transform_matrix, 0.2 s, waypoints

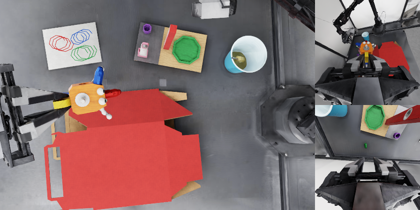R 329 -166 141, 4 -4 -100, -8 100 -4, 31. L 36 113 356, 25 -83 -50, -95 -12 -28, 12. Camera 1 -9 867, 6 -7 -100, -2 -100 7
right matrix: -0.996 -0.081 0.037 0.329 -0.082 0.996 -0.038 -0.166 -0.034 -0.041 -0.999 0.141; gripper: 0.031
left matrix: -0.168 -0.953 0.253 0.036 -0.549 -0.123 -0.826 0.113 0.818 -0.278 -0.503 0.356; gripper: 0.012

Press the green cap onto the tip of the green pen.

right matrix: -0.995 -0.102 -0.010 0.333 -0.101 0.992 -0.069 -0.176 0.017 -0.068 -0.998 0.107; gripper: 0.032
left matrix: -0.172 -0.951 0.255 0.035 -0.547 -0.123 -0.828 0.109 0.819 -0.282 -0.499 0.356; gripper: 0.000
